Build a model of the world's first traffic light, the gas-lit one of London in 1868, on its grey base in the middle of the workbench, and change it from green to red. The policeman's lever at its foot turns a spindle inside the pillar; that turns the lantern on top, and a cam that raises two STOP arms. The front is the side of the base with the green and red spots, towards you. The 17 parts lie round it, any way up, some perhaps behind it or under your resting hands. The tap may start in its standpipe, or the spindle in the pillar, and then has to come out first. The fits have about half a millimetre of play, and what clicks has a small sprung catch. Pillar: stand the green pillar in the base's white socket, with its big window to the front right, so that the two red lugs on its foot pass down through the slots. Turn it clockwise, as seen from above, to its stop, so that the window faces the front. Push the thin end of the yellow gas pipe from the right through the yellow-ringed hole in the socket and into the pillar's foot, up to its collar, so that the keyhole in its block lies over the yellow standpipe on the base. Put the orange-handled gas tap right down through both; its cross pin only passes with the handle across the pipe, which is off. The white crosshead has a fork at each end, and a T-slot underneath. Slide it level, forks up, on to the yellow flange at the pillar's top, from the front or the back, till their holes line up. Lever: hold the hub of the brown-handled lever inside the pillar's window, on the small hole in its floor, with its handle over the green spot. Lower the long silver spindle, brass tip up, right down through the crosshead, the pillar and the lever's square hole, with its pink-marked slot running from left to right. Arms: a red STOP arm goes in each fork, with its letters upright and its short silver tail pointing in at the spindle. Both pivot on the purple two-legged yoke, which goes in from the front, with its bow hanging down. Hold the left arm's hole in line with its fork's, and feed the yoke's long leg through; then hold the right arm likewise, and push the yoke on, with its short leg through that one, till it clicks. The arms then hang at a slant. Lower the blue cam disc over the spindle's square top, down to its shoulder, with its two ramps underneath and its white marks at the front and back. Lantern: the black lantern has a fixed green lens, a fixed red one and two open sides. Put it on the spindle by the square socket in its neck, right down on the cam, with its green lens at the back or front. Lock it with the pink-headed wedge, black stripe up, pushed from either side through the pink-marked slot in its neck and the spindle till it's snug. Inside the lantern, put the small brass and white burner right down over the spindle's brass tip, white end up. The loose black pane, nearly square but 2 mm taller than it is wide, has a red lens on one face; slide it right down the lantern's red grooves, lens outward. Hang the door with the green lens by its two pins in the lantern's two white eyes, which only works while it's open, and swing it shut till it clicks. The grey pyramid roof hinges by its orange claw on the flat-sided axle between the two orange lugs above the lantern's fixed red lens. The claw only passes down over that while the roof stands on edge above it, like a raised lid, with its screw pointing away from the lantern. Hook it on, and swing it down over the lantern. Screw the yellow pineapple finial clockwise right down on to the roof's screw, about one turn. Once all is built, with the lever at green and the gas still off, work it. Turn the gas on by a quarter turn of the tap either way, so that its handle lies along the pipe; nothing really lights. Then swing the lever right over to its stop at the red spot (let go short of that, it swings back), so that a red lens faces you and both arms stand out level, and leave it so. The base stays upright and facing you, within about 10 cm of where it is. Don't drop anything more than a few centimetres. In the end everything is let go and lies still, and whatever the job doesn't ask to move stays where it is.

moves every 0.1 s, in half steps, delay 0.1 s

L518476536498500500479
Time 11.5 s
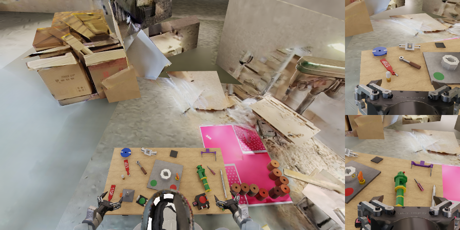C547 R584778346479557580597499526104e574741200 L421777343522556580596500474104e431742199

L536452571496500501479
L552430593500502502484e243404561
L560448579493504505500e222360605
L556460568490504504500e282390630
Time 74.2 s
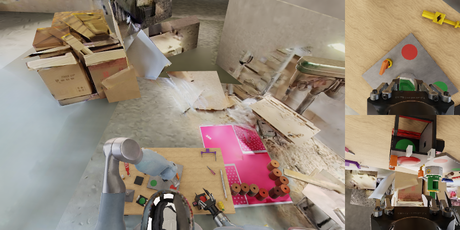C547 R552793354454528584414507450061e640702269 L502799375501597525417515446031e449653345

L554508521500522510500
L546508519497518509500
L526504512499510504500e488550514
L523504506498506502500e492540512
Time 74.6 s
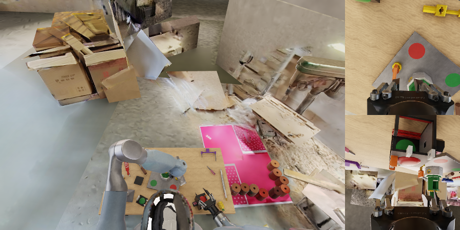C547 R552793354454528584414507450061e640702269 L511800379496597525409507460031e449665349

L519504507499508504500
L526502510501510504500
L520502509501508504500e497540509
L517504503499506504500e493540507
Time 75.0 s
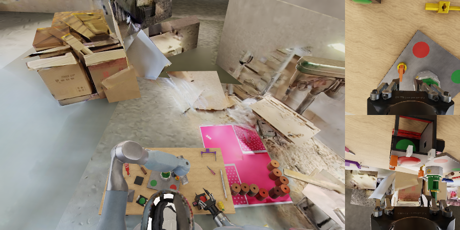C547 R552793354454528584414507450061e640702269 L514801381494597525406504466031e449671351

L514504502498504502500
L513502504498504502500
L513502506500506502500e495534505
L513502504500506502500e491538506
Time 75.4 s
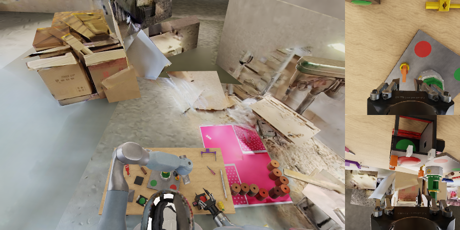C547 R552793354454528584414507450061e640702269 L517801382493596525405501470031e449676352

L508504497
L504500499
hold
hold
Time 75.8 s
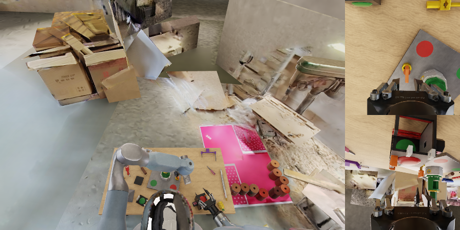C547 R552793354454528584414507450061e640702269 L518801382493596525404500472031e448681353

L497524509
L494542513498498500500
L493538507e490554504
L497530507e486558502
L500530502
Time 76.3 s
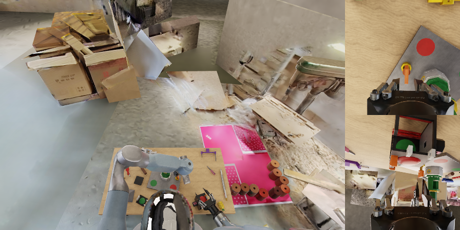C547 R552793354454528584414507450061e640702269 L517807385492596525404500471031e448687353

L498524502
L499520506e491538497
L499520504e489544498
L500518498
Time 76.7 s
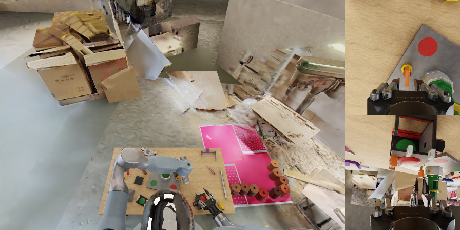C547 R552793354454528584414507450061e640702269 L517812386492596525404500471031e446694353

L500508500
L501508504
L501510504e495526497
L500512502e493530497
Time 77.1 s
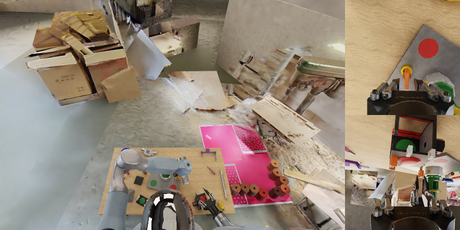C547 R552793354454528584414507450061e640702269 L517814386492597525404500471031e445698352

L500514498
L500510500
L500504502500500500470
L500502500500500500470
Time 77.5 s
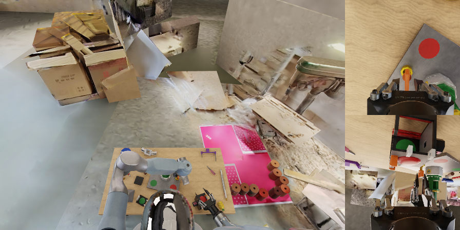C547 R552793354454528584414507450061e640702269 L516816386492597524404500471025e444701352

L502500500500500500481
L502500500500500500493
L502502500500500500493
L502502500500500500493
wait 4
R498494486503502516487 L502482500
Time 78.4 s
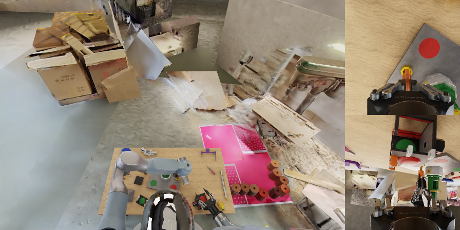C547 R552793354454528584414507450061e640703268 L516816387492597524404500470009e444701352

R496488474507504531487 L502464500
R496498466506504534491 L488442492
R507492468508508535500e426596261 L473436484
R528494471505510530500e424574286 L476450488
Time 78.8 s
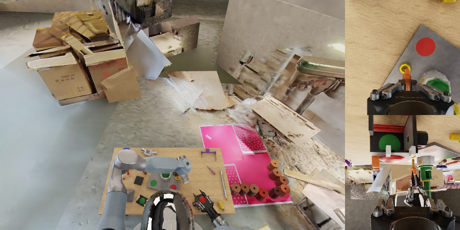C547 R545791351448516584415493449049e637711257 L515808385492597524405499470009e441697352

R546502474498514523500e434540337 L473456482
R539510479491516518500e459514410 L461452474
R506502487491510518500 L455446473
R494498491494504513500 L472460480
